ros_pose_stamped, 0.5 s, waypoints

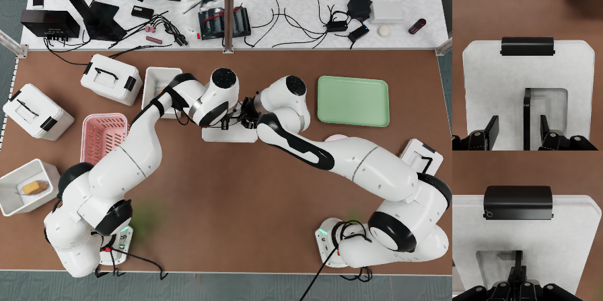R 480 -60 286, -1 40 -91, -100 -1 0, 8. L 472 1 295, -1 0 -100, 100 -1 -1, 51. Camera 142 -3 1302, 19 0 -98, 1 -100 0
right_pose: {position: {x: 0.4798, y: -0.0596, z: 0.2865}, orientation: {x: -0.696, y: 0.688, z: 0.148, w: 0.144}}
right_gripper: {position: 0.0079}
left_pose: {position: {x: 0.4720, y: 0.0011, z: 0.2947}, orientation: {x: -0.712, y: -0.702, z: 0.004, w: 0.005}}
left_gripper: {position: 0.0508}

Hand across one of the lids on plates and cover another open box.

right_pose: {position: {x: 0.4801, y: -0.0595, z: 0.2869}, orientation: {x: -0.696, y: 0.688, z: 0.148, w: 0.145}}
right_gripper: {position: 0.0001}
left_pose: {position: {x: 0.4772, y: -0.0038, z: 0.2858}, orientation: {x: -0.700, y: -0.714, z: -0.002, w: 0.003}}
left_gripper: {position: 0.0504}
